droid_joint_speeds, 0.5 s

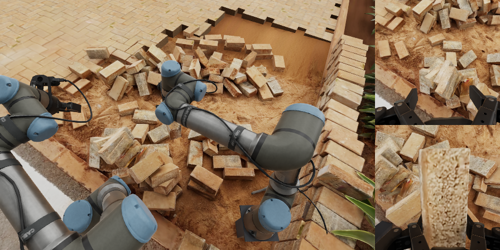R joints -35 -107 -81 -80 93 38, 460 41 562, 2 5 -100, 29 -96 -4, 62. L joints -45 -54 -111 -85 71 41, 375 455 716, 49 -1 -87, 1 -100 2, 88. Camera -140 -28 1360, 57 -2 -82, -1 -100 1

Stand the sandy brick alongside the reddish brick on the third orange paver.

[-0.15, 0.11, 0.08, -0.23, -0.05, -0.59, 0.72, 0.00, 0.00, 0.00, 0.00, 0.00, 0.00, 0.00]
